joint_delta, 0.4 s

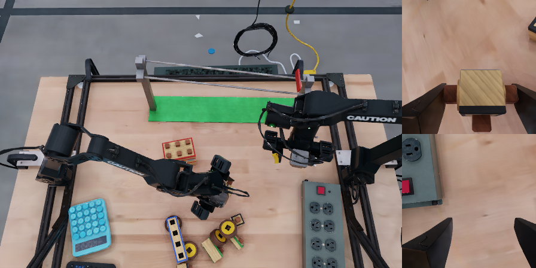R joints -14 79 60 -72 -15 -91, 11 -240 130, -25 5 -97, 22 98 0, 56. L joints -10 118 77 -8 -14 30, -52 -59 62, 12 -66 -74, -78 40 -48, 58. Camera -304 2 1023, 41 1 -91, 0 -100 -1

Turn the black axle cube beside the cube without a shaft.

R500500500500500501501 L497512540451457678459
